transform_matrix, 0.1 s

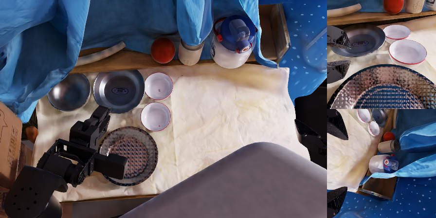R 271 -335 242, 79 22 -57, 26 -97 -1, 92. L 438 113 42, 60 -43 -67, -58 34 -74, 22. Camera 150 26 889, 29 -8 -95, -25 -97 0
right matrix: 0.553 0.260 0.792 0.271 0.144 -0.966 0.216 -0.335 0.821 -0.005 -0.571 0.242; gripper: 0.092
left matrix: -0.547 -0.580 0.604 0.438 -0.836 0.337 -0.434 0.113 0.048 -0.742 -0.669 0.042; gripper: 0.022

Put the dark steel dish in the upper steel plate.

left matrix: -0.540 -0.578 0.612 0.448 -0.840 0.324 -0.435 0.107 0.053 -0.749 -0.660 0.026
